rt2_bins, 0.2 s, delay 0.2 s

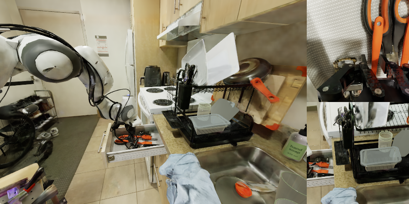R 610 41 -125, 0 -2 -100, 79 61 -1, 31. Camera 203 -505 432, 71 61 -35, 66 -75 1

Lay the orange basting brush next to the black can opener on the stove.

0 128 128 128 128 127 129 254
